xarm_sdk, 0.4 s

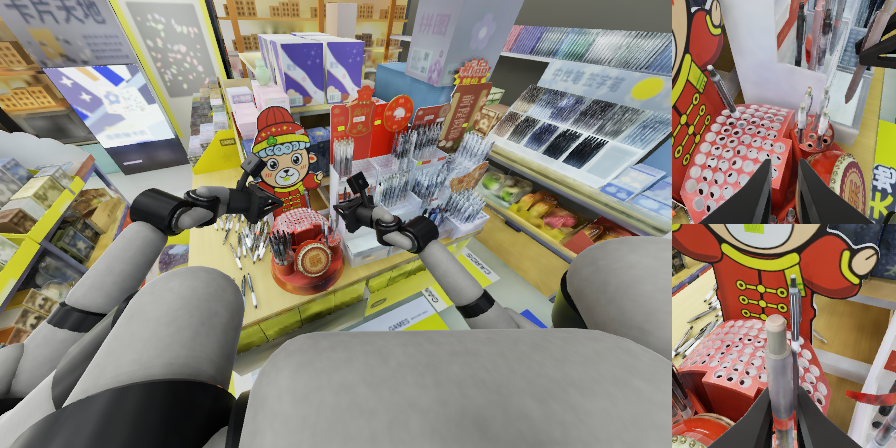R 530 40 281, 67 68 -30, 72 -70 0, 12. L 499 200 323, 58 -65 -49, -75 -66 -1, 14. Base. Camera 64 63 676, 71 -3 -71, -2 -100 2
right.set_servo_cartesian([530.3, 40.5, 280.6, -179.1, -72.7, 44.9])
right.set_gripper_position(109)
left.set_servo_cartesian([499.4, 199.9, 323.0, -179.3, -60.5, -49.1])
left.set_gripper_position(128)
base.move(0.0, 0.0, 0.0)

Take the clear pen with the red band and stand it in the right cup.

right.set_servo_cartesian([536.1, 37.5, 236.2, -180.2, -72.2, 45.3])
right.set_gripper_position(0)
left.set_servo_cartesian([496.6, 195.5, 317.7, -178.8, -59.2, -49.0])
left.set_gripper_position(126)
